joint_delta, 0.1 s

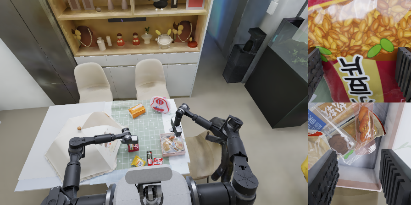R joints -24 70 21 -74 67 93 -51, 539 -219 135, -1 5 -100, 98 18 0, 31. L joints 14 78 18 -81 -75 66 -69, 523 169 24, 7 -2 -100, -11 -99 1, 53. Camera -103 -16 1342, 64 -4 -77, -9 -100 -2

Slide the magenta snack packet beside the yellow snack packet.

R495497499494499494505499 L501478503468512498512498
